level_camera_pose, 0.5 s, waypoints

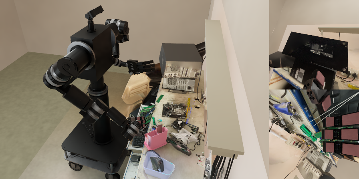R 84 1361 1436, 34 94 1, 12 -6 99, 23, tips -23 93 159, -35 114 144, -41 134 120, -38 153 95. L 115 1119 2023, 74 60 -30, -56 80 20, 122, tips -34 -91 164, 69 -223 214, 64 -250 188, 62 -267 155. Camera 1323, 0 56 83, 100 0 0
R521840609534594501512494599023t500500500i500500500m500500500r500500500 L529780756574560470444580520122t500500500i500500500m500500500r500500500

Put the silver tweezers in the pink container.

R519824607537593499515495599022i500499500 Li499500500
